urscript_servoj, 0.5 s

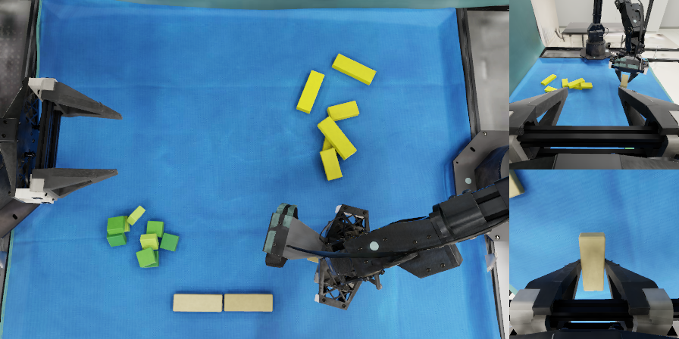R joints 22 11 25 0 55 37, -133 -141 59, 1 -2 -100, 96 -26 1, 28. L joints 0 -54 70 -1 -11 0, 0 181 278, 0 -99 -10, -100 -1 1, 68. Camera -158 8 801, 23 -2 -97, 0 -100 2
servoj([0.3891, 0.1932, 0.4379, 0.0029, 0.9605, 0.6531]) # right
rq_move(149) # right
servoj([0.0034, -0.9406, 1.2282, -0.0219, -0.1893, 0.0037]) # left
rq_move(0) # left

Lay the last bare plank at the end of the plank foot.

servoj([0.4973, 0.3603, 0.2150, 0.0003, 1.0040, 0.5512]) # right
rq_move(197) # right
